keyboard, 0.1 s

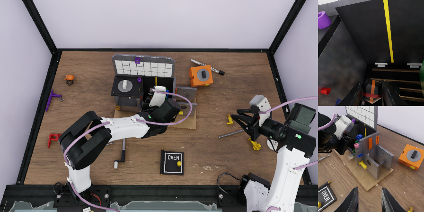R 268 712 392, -66 37 65, 70 0 71, 23. L -27 857 544, -17 43 89, 97 22 8, 20. Camera 979, 1 86 51, 100 -1 0

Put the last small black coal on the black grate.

R> x1 L> w2 x4
